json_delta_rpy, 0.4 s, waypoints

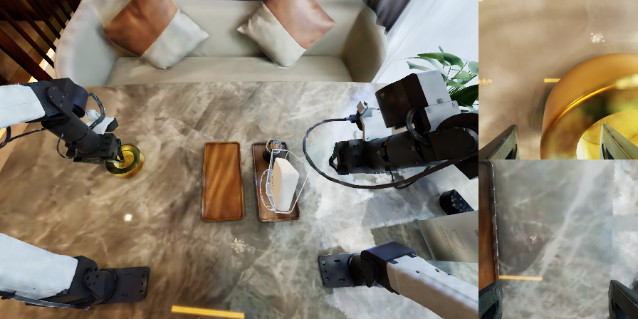R 232 -272 150, 33 0 -94, 1 -100 1, 74. L 318 357 29, -1 0 -100, 0 -100 0, 56. Camera 53 5 544, 44 -5 -90, -5 -100 3

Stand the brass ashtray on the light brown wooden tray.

{"right": {"position": {"x": -0.1, "y": 0.1, "z": 0.0}, "rotation": {"roll": 0.0, "pitch": 0.1, "yaw": -0.1}, "grip": 0.76}, "left": {"position": {"x": -1.2, "y": -0.6, "z": -5.2}, "rotation": {"roll": 0.1, "pitch": -0.1, "yaw": 0.0}}}
